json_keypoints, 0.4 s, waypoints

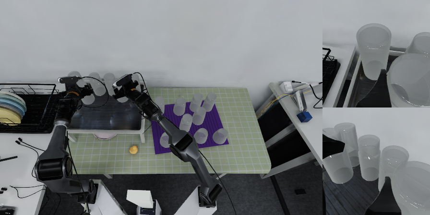R 480 167 323, 67 65 -36, 69 -72 -1, 60. L 460 361 318, 84 12 -53, 14 -99 0, 60. Camera -114 -50 1084, 52 -1 -86, 2 -100 2
{"right": {"points": [399.3, 88.8, 366.2, 452.3, 195.4, 323.5, 507.5, 137.7, 322.5]}, "left": {"points": [359.5, 346.7, 381.9, 465.5, 321.2, 317.8, 454.4, 400.4, 317.9]}}

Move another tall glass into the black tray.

{"right": {"points": [398.8, 89.3, 364.0, 460.1, 187.4, 320.9, 499.6, 145.5, 320.3]}, "left": {"points": [362.0, 348.8, 380.4, 466.5, 334.9, 316.0, 457.9, 392.7, 316.1]}}
